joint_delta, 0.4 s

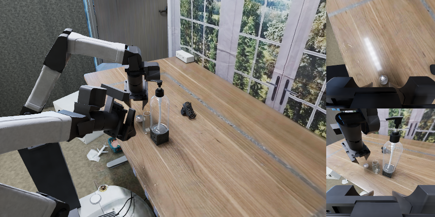R joints 37 64 35 -1 11 6, 286 -70 117, 80 35 -49, 41 -91 0, 54. L joints -24 126 110 -74 -27 -87, 403 113 65, 18 41 -89, 90 -45 -3, 47. Camera 97 -627 603, 42 71 -56, 86 -51 0

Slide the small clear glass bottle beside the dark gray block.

R498498501494495497499 L519382429528501632501
